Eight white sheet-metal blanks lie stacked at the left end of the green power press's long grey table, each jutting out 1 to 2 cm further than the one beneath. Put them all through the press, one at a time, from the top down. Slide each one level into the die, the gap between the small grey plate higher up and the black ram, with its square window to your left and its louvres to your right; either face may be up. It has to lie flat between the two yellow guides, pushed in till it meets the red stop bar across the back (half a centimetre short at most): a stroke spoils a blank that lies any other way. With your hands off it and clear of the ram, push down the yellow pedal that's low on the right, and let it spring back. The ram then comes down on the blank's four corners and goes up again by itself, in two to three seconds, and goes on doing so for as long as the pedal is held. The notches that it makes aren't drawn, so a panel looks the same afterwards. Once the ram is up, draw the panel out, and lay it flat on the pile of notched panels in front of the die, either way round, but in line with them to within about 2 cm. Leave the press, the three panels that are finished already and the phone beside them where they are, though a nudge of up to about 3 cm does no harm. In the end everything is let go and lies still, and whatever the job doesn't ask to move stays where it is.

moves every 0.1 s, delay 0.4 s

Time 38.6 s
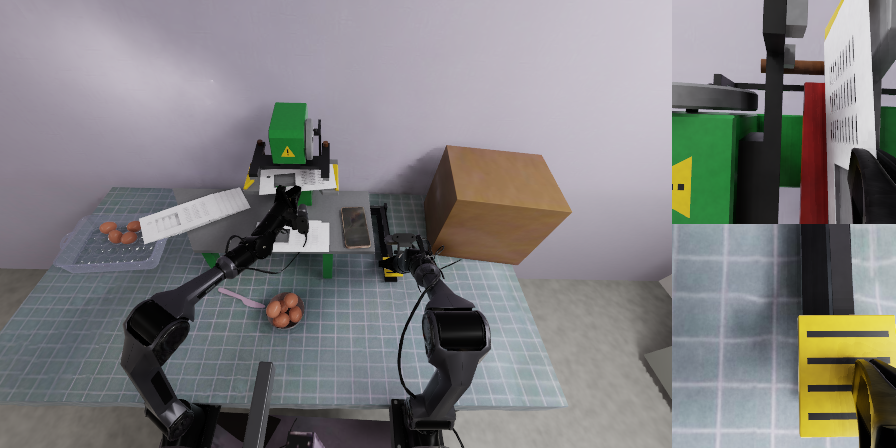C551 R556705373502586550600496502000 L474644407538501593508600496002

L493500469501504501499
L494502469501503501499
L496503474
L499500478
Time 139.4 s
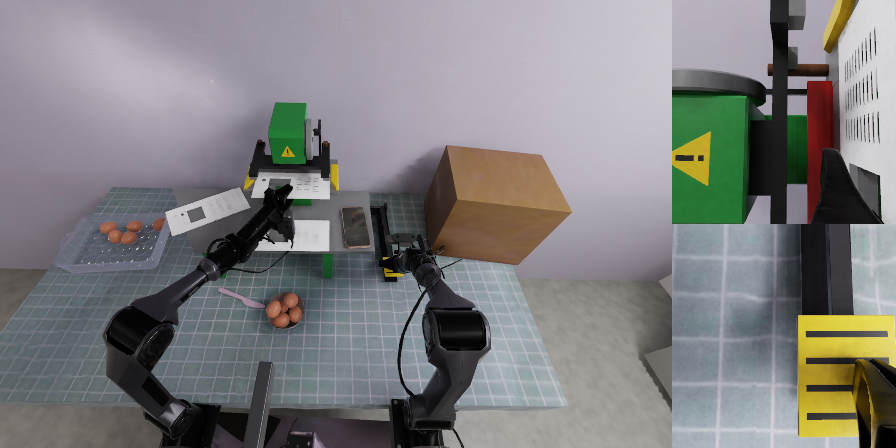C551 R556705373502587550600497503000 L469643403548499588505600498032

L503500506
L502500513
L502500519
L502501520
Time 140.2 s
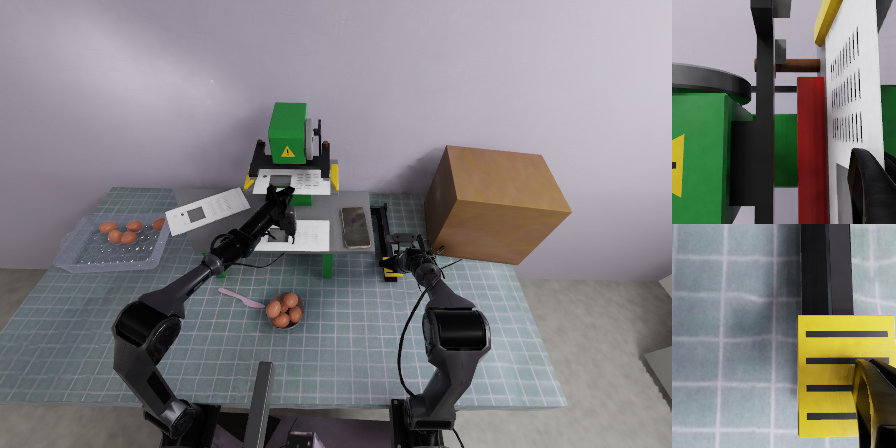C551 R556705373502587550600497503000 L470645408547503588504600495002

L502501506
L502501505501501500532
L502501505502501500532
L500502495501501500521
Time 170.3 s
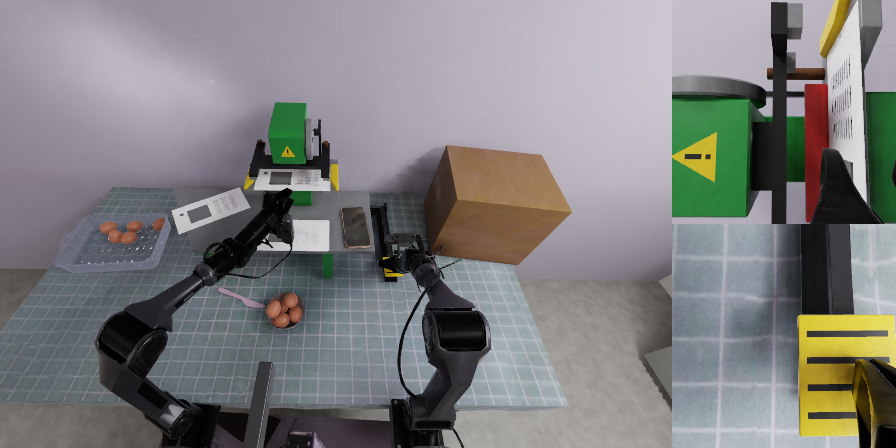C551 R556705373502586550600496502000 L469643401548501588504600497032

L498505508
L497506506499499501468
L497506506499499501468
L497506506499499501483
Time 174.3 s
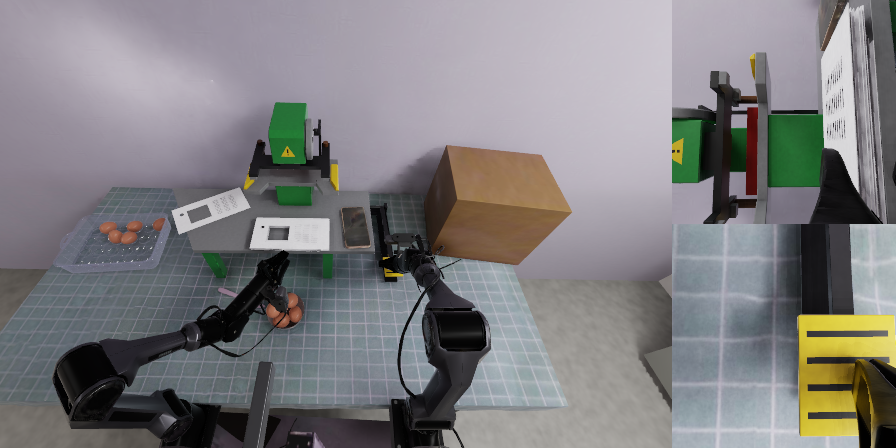C551 R556705373502586550600496502000 L469665362552502586503600496033

L500499497
L500499497
L499499498
hold
hold
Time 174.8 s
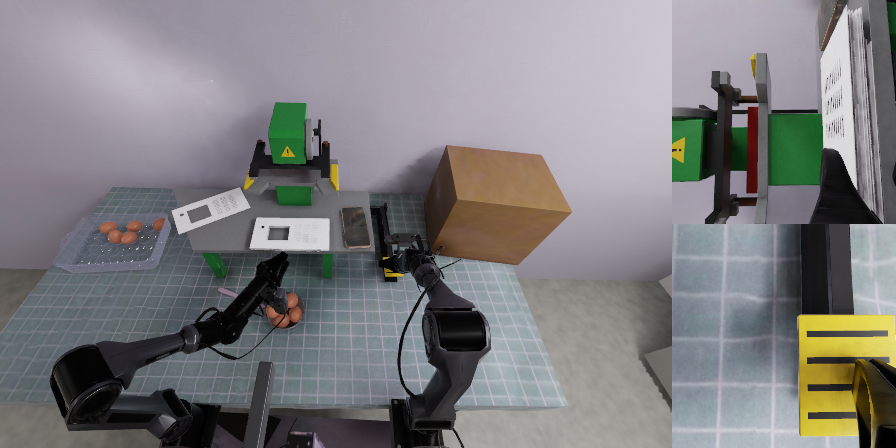C551 R556705373502586550600496502000 L469665361552502586503600496033

hold
hold
L491500500500498500500
L482501499500496500500
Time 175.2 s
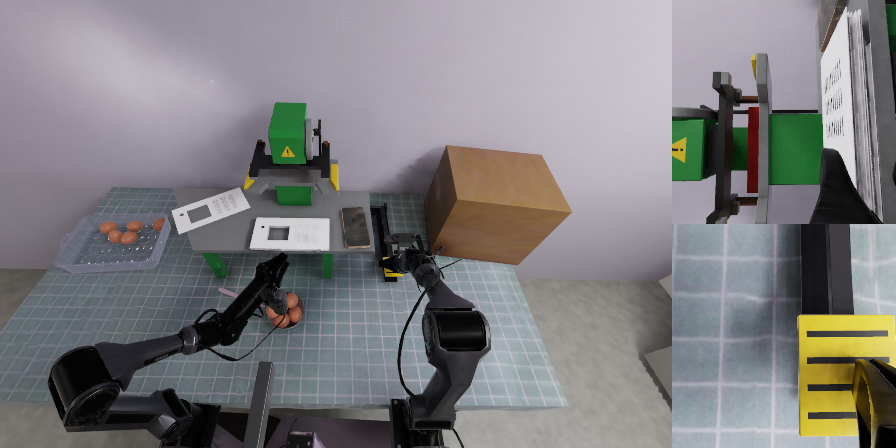C551 R556705373502586550600496502000 L468665360552502586503600496033

L461503499500491500500
L443504500500488500500
L424505499500484500500
L412505498501482499500
L409507499500482500500
L409509500500483500500
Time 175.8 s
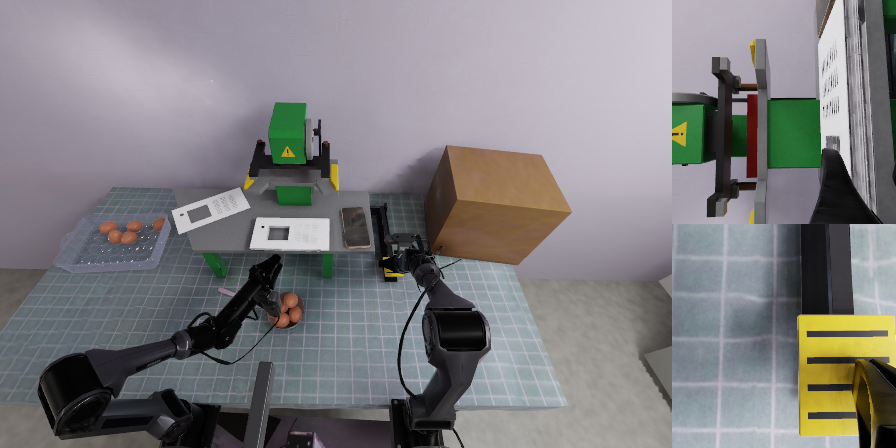C551 R556705373502586550600496502000 L461666359547503588503600495033

L412510505499484500500
L414510508499484500500
L422507517500487500500
L428507527500489499500
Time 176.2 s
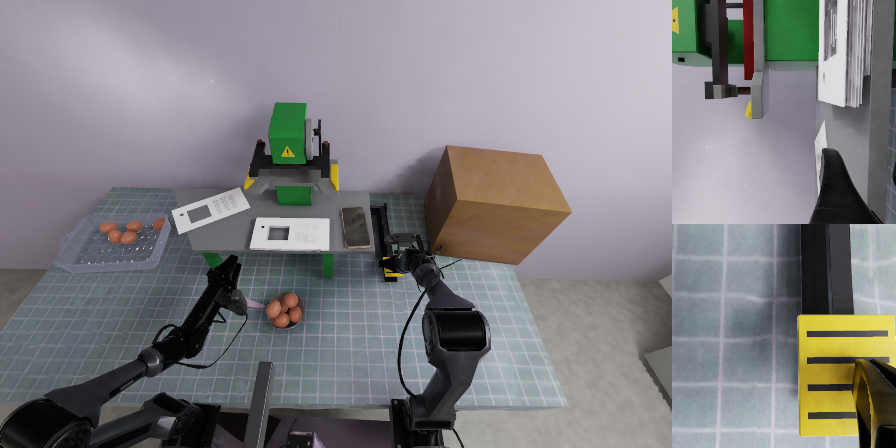C551 R556705373502586550600496502000 L430667358526501597504600497033

L440503540501493499500
L449500548501495499500
L463499550501497499500
L472500549
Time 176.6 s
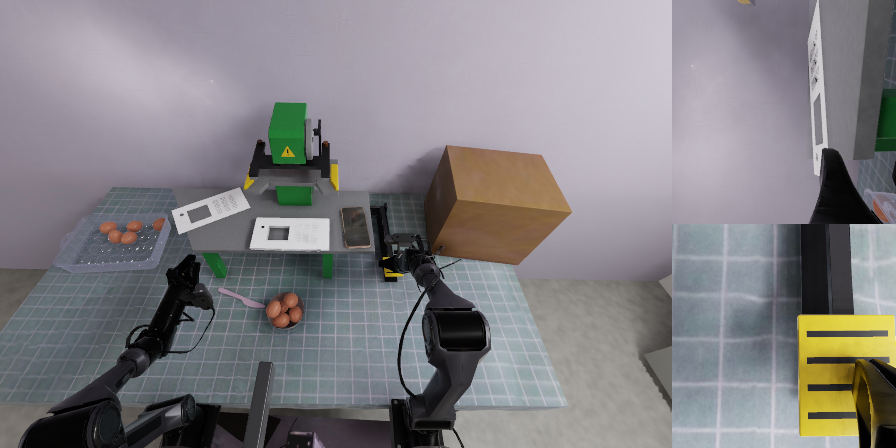C551 R556705373502586550600496502000 L400671361505503600504600497033

L483502541
L489504533
L495504523
L496503515
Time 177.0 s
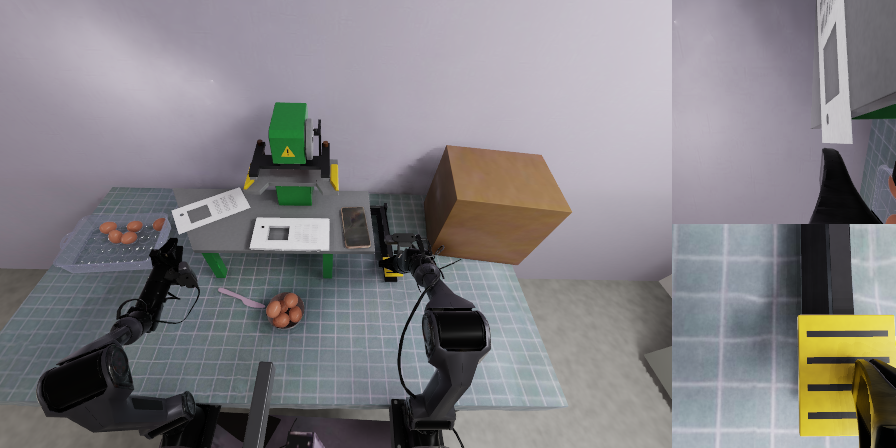C551 R556705373502586550600496502000 L385671373499502600504600498033

L497503509
L497503506
L497503505
L497503504
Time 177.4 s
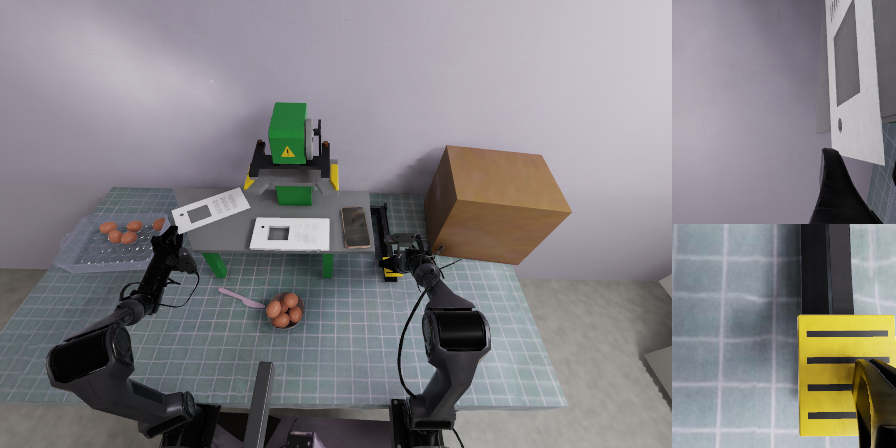C551 R556705373502586550600496502000 L381671385500502600504600498033

L497503504
L498502503
L498501502
hold
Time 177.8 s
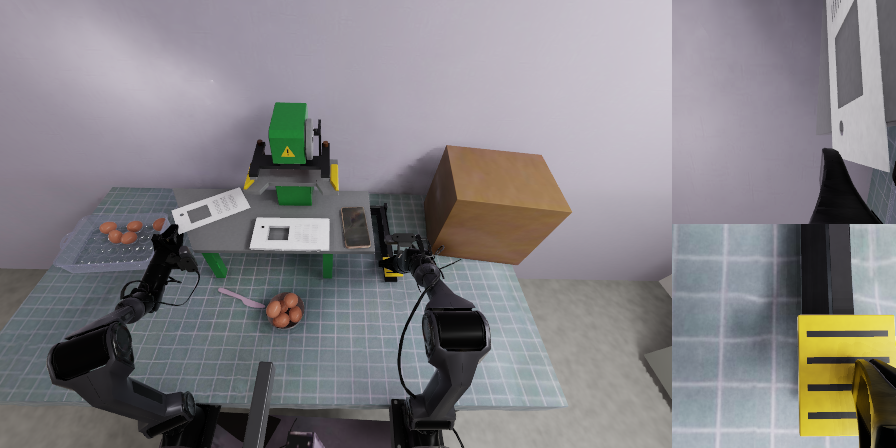C551 R556705373502586550600496502000 L381671386499502600504600498033

hold
hold
hold
L500500500500499500467
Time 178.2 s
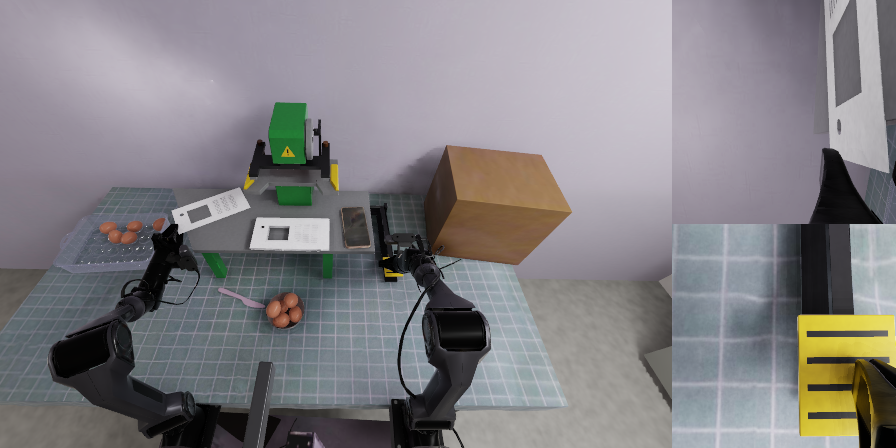C551 R556705373502586550600496502000 L380672387499503600505600498033

L500501500500499500467
L500501500500500501483
hold
L500497498
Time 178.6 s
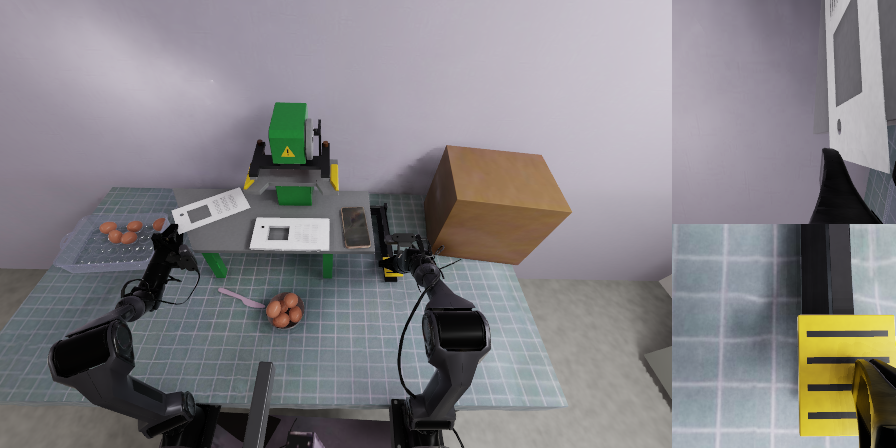C551 R556705373502586550600496502000 L380672387499503600505600498025

L500493498
L504485493500502501499
L508477487500503500500
L519468476501508500499
L528462467502512499499
L541460458503517499499
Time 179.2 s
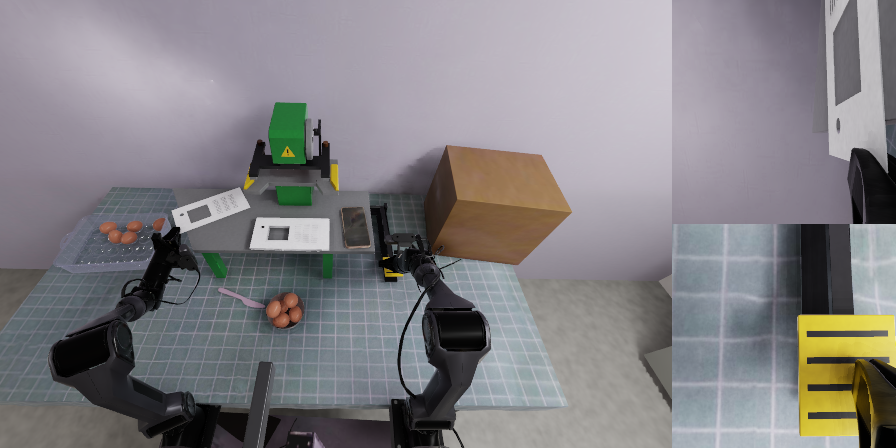C551 R556705373502586550600496502000 L380672387498503600506600497002

L550461453502520499499
L558464460501520499499
L564466468501520498499
L570469484502519498499
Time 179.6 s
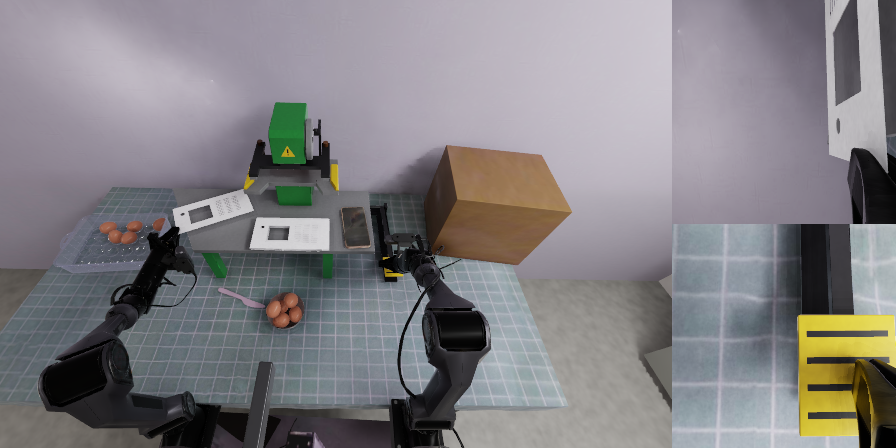C551 R556705373502586550600496502000 L386663380507504600504600496002

L573473496501517498499
L570475507501513498499
L566474513502511498499
L554479516502507497499
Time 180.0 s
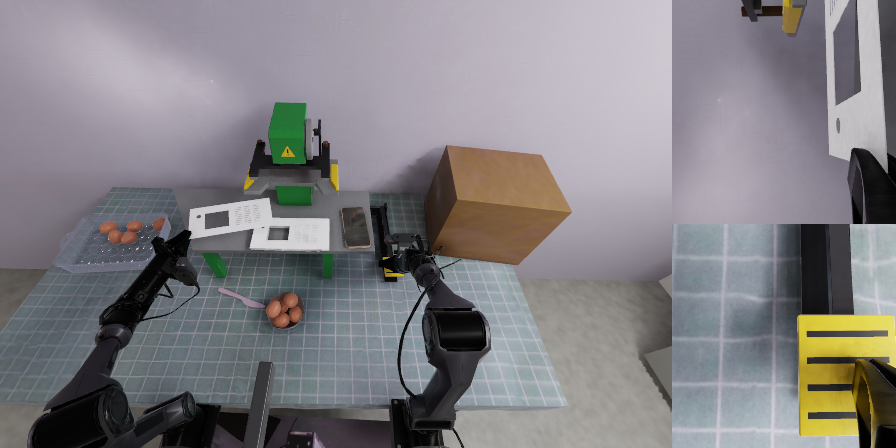C551 R556705373502586550600496502000 L402653371526503597503600496002

L545485518501505497499
L530490514501503498499
L520492511501502498499
L510492506
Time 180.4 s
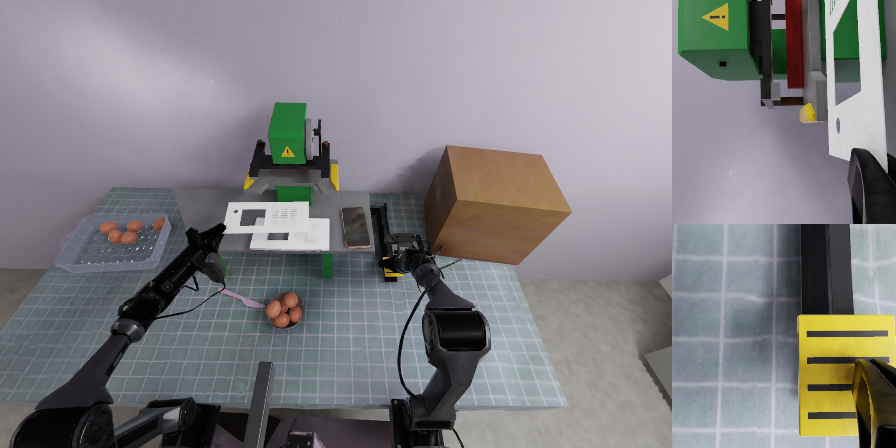C551 R556705373502586550600496502000 L430646373545502589502600496002

L505492502502500498499
L501492500502500497499
L501491499502500497499
L501492499
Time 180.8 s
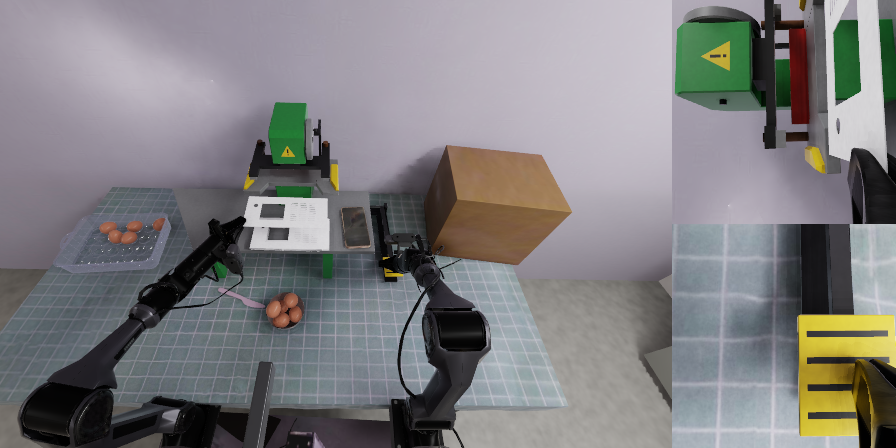C551 R556705373502586550600496502000 L440645377548503588502600496002

L501492499
L501493499
L501494499
L501494499
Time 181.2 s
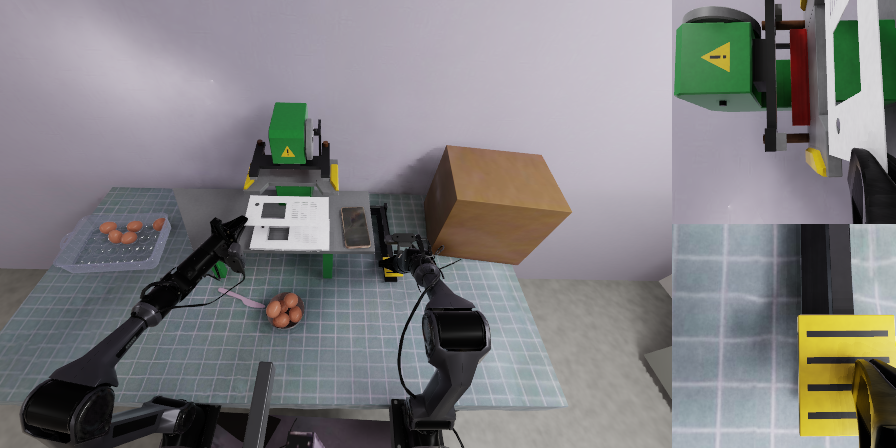C551 R556705373502586550600496502000 L441645378548503588502600496002

L501495499
L501497499
L501498499
hold
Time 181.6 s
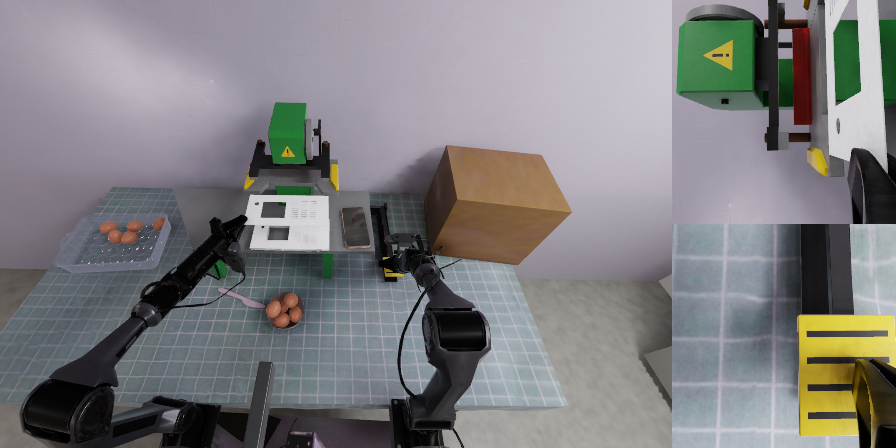C551 R556705373502586550600496502000 L441644378548502588503600496002

hold
hold
hold
L499500504
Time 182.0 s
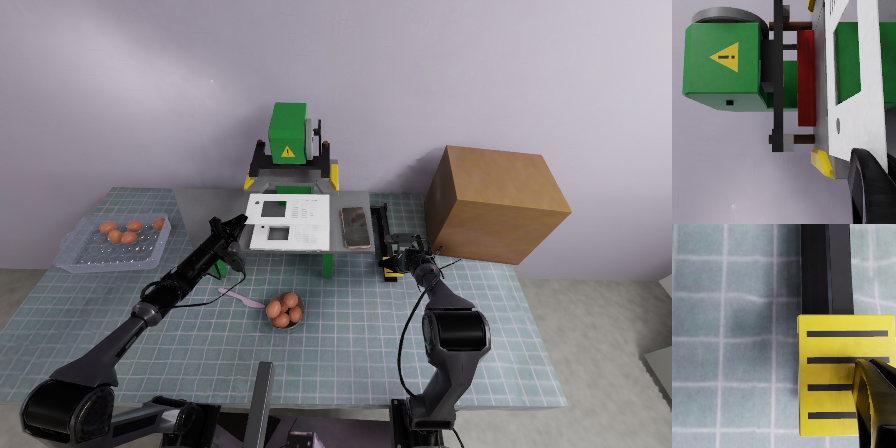C551 R556705373502586550600496502000 L442643378548501588504600497002

L499500509
L499502518
L498505526
L497508529
L497508530
L498508529
L498507528
L497506527
